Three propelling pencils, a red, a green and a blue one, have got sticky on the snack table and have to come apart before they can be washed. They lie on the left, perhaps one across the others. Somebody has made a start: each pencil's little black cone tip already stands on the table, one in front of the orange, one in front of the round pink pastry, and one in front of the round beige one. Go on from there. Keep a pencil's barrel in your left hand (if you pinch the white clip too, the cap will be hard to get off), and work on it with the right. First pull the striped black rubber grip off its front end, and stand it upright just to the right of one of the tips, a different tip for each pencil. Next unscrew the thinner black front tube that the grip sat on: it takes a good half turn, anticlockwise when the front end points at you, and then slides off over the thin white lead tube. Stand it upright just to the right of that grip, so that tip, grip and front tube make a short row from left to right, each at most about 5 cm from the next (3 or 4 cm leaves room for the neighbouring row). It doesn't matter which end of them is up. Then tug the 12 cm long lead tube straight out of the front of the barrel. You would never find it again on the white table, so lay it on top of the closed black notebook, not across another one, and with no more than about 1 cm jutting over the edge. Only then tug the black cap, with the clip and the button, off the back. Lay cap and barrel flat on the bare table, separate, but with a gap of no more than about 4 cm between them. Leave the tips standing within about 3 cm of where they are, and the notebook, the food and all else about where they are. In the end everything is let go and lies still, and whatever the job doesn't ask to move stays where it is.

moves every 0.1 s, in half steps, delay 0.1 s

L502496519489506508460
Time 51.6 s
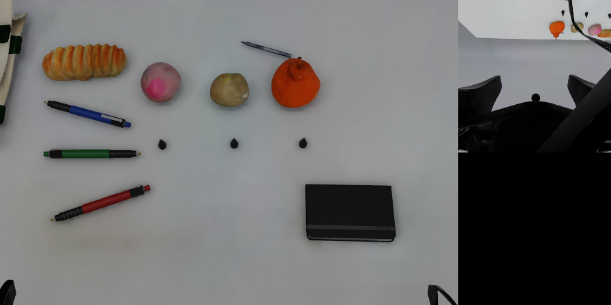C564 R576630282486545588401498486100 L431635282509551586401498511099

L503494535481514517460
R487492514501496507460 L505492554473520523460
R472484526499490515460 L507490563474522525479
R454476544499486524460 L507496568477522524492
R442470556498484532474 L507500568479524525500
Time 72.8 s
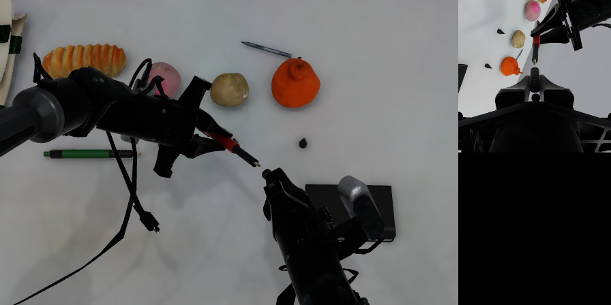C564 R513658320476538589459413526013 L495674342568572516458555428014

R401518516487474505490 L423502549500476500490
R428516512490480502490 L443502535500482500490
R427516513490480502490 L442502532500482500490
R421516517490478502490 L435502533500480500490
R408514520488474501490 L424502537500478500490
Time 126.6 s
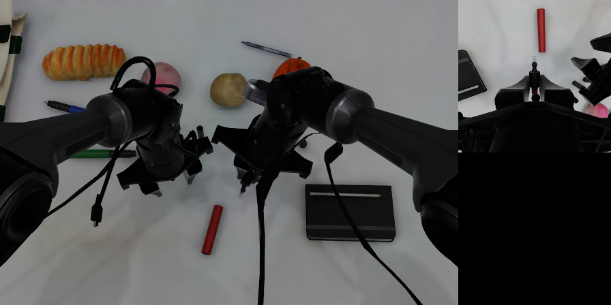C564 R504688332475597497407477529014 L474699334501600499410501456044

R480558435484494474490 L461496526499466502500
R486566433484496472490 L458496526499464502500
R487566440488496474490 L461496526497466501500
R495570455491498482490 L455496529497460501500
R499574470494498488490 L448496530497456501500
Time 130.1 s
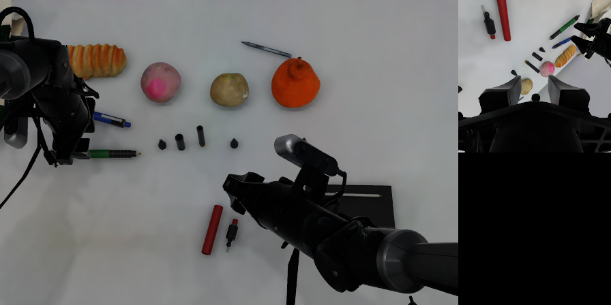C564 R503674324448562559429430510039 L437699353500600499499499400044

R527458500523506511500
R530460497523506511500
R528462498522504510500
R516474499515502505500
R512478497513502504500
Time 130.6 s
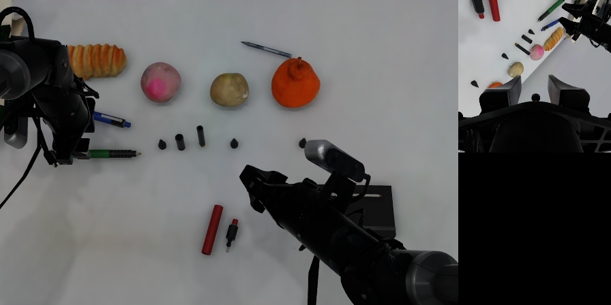C564 R508667324446549569435424503039 L437699353500600499499499400044

R512480497512502503500
R515480496512502503500
R514482498512502503500
R514482498512502503500
R514482498512502503500
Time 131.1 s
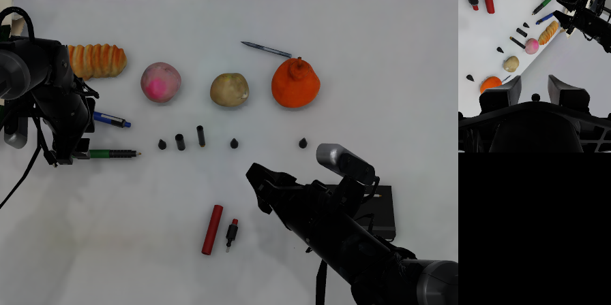C564 R510664324446543572437422499039 L437699353500600499499499400044

R512484497510502503500
R510488498508500502500
R504492500
R503494499
R501496498
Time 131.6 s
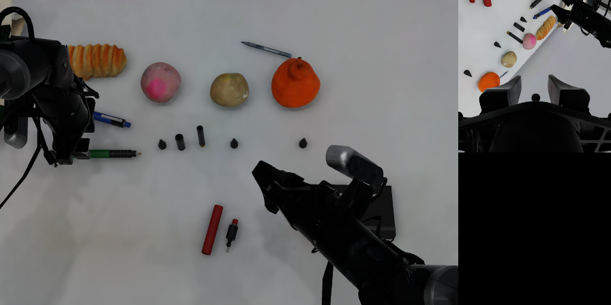C564 R512662324446539574438421497039 L437699353500600499499499400044

R501496498
R501496498
hold
hold
hold
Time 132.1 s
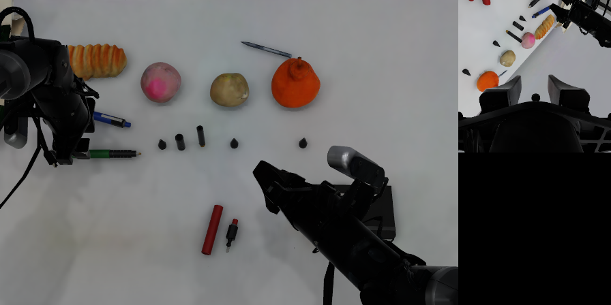C564 R512661324445538575438421495039 L437699353500600499499499400044

hold
L500522500
L497544501
L497556501
L497560501
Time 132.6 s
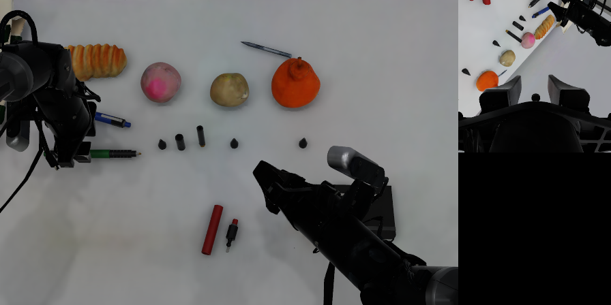C564 R512661324445538575438422495039 L437702352500600498499498400044

L498548499
L501536498
L501520498
L501510498
L501506498
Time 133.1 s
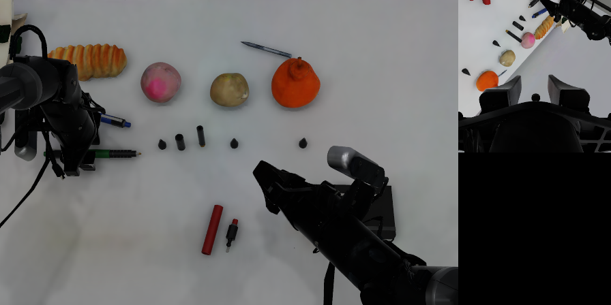C564 R512661324445538575438422495039 L436710352500600498499498400044

L499504497
L499504497502498501460
L501502498502498501460
L500502496500498500471
L498502490496500498487
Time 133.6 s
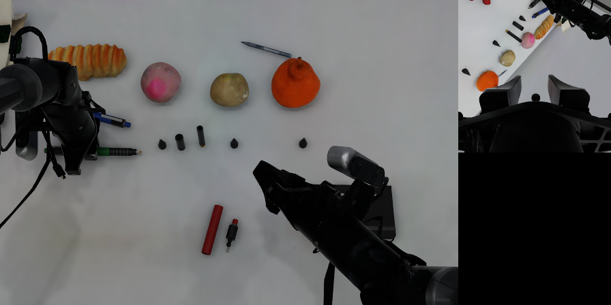C564 R512661324445538575438422495039 L436710354500600502500502400014

L498502490496500500487
L502502492496500500487
L502476492
L501448494
L526426493500508491490
L553408501507516481490
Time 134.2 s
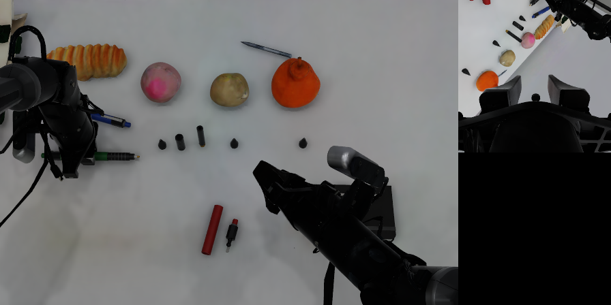C564 R512661324445538575438422495039 L436708351499600497499497400014

L579422503511524472490
L596444500510528469490
L585464499509524473490
L585468499510524474490
L589464501514526471490
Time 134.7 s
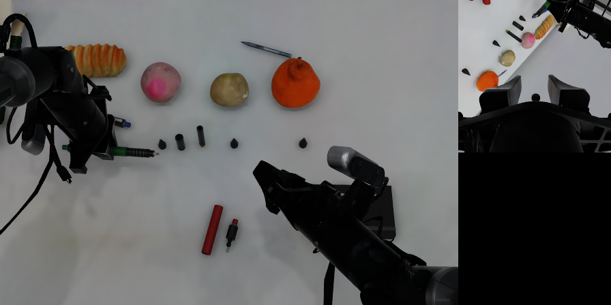C564 R512661324445538575438422495039 L449698348515599497485500401014

L579464507517522475490
L584458510520522472490
L588456511523522471490
L579458512521520475490
L582454511522520473490
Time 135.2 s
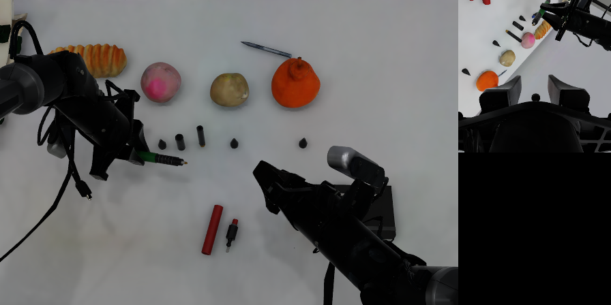C564 R512661324445538575438422495039 L463694344532595498470508405014

L585450508525522472490
L574452512524518474490
L577448511527518473490
L582444509529518472490
L573448511527516476490
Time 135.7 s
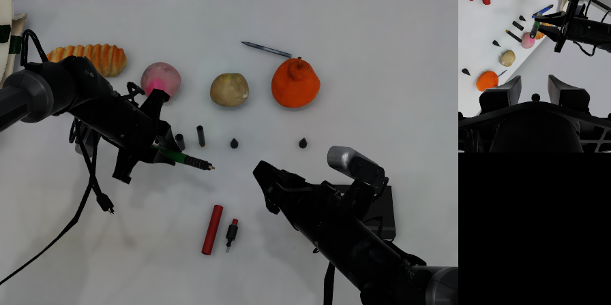C564 R512661324445538575438422495039 L477688341547588500460522411014

L578440509533516474490
L583432507536518471490
L586426506539518470490
L586424506541516471490
L557442510530508479490
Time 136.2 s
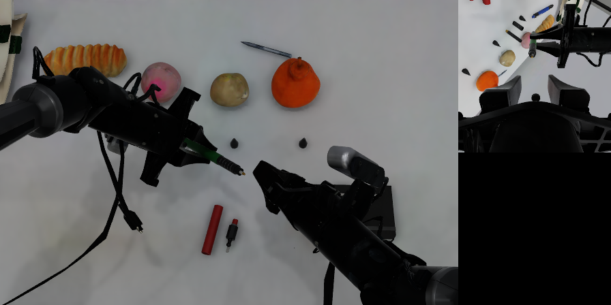C564 R512661324445538575438422495039 L492680339563577507455544422014

L532460516521502488490
L515472520514498494490
L509476518511498496490
L509476518510498498490
L509476518510498498490
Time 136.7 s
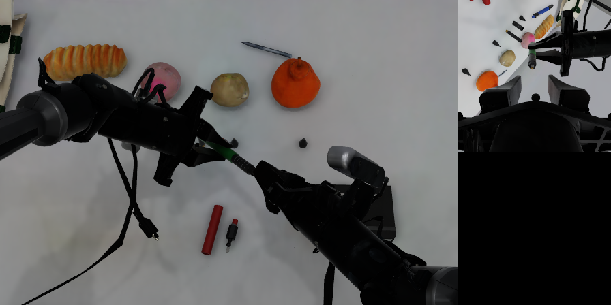C564 R512661324445538575438422495039 L496677339568573511456552427014

L508478515508498497490
L507484512505500498490
L505488509
L502494505
hold
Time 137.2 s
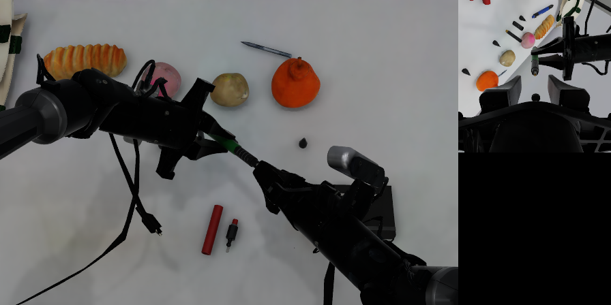C564 R512661324445538575438422495039 L497674341568572514457555429014

hold
hold
R486508515
R471516533
R459522547
R458526555
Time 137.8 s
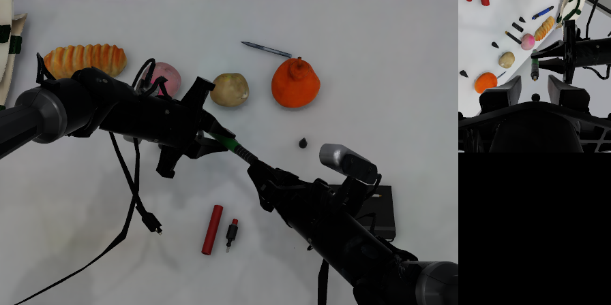C564 R509663326445539574437422494039 L497674341568572514456556429014

R468522547
R479516534
R490510522
R495504515
R499502511499504502460
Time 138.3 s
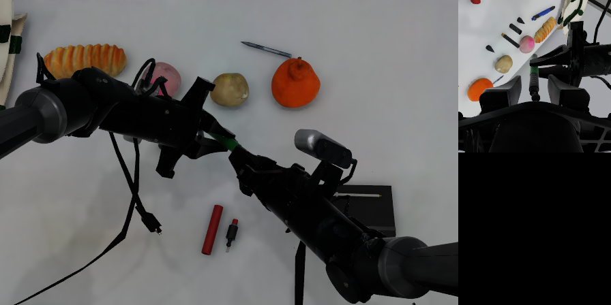C564 R504667332445539574437422494039 L497674341568572514456556429014

R499500511499504502460
R500502509499504502475
R500500509499502502487
R500500509499502502488
R501500507499502502487
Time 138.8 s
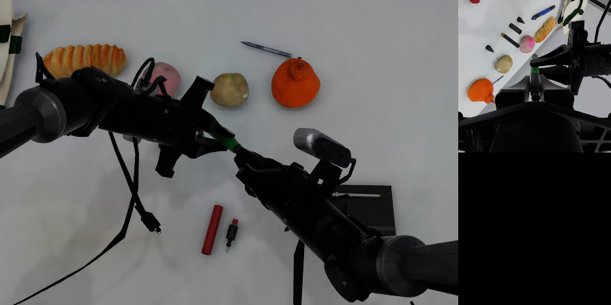C564 R504667332445539574437422494013 L497674341568572515456556429014

R507496495498506499490 L502502496
R515492483495508497490 L503502495
R519488474494510495490 L503502495
R525486467495510493490
R528482465496510494490 L495504506
